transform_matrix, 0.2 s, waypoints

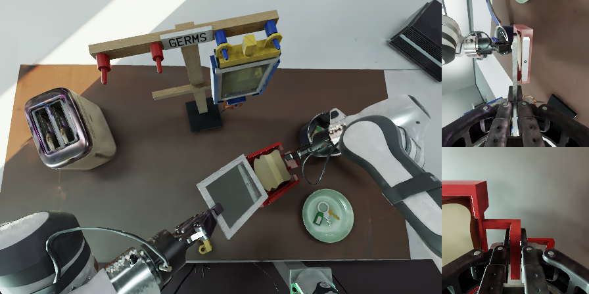R 536 -256 109, -23 50 -84, 35 -76 -55, 12. L 393 4 326, 46 -68 -57, -23 53 -82, 6. Camera 470 4 763, 15 -2 -99, 0 -100 2
right matrix: 0.909 0.346 -0.231 0.536 0.416 -0.762 0.496 -0.256 -0.004 -0.548 -0.837 0.109; gripper: 0.012
left matrix: -0.858 -0.229 0.460 0.393 -0.506 0.531 -0.679 0.004 -0.089 -0.816 -0.572 0.326; gripper: 0.006

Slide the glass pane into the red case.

right matrix: 0.909 0.346 -0.233 0.536 0.417 -0.761 0.497 -0.256 -0.005 -0.549 -0.836 0.109; gripper: 0.000
left matrix: -0.852 -0.227 0.472 0.389 -0.516 0.515 -0.684 0.002 -0.088 -0.826 -0.556 0.312; gripper: 0.000
